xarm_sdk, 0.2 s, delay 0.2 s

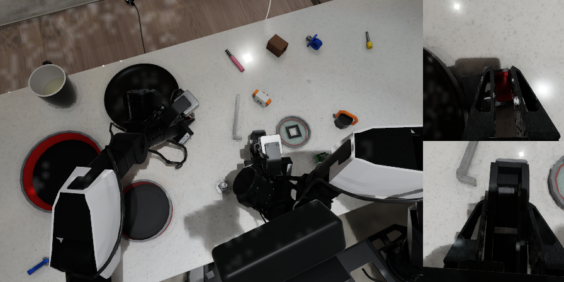R 321 -139 44, 76 -26 -60, -33 -94 0, 34. L 482 -17 22, 30 -65 -70, -95 -30 -13, 15. Camera 186 51 718, 29 -13 -95, -41 -91 0
right.set_servo_cartesian([320.8, -138.6, 44.0, -179.7, -53.3, -19.3])
right.set_gripper_position(286)
left.set_servo_cartesian([482.4, -16.7, 21.5, -169.6, -45.0, -79.9])
left.set_gripper_position(126)

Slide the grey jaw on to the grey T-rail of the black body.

right.set_servo_cartesian([320.7, -138.7, 43.9, -179.7, -53.3, -19.4])
right.set_gripper_position(0)
left.set_servo_cartesian([483.1, -17.4, 21.6, -169.3, -45.2, -80.2])
left.set_gripper_position(0)
